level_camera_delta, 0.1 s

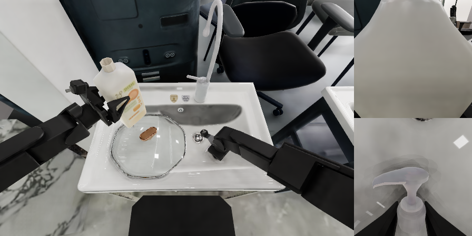R 189 717 228, 6 99 -8, 71 1 70, 37. L -173 370 307, 64 7 77, 77 -1 -64, 61. Base. Camera 568, 0 86 51, 100 0 0

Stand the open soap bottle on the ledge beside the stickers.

R506505499500501499521 L500500500500500500459 B500500500
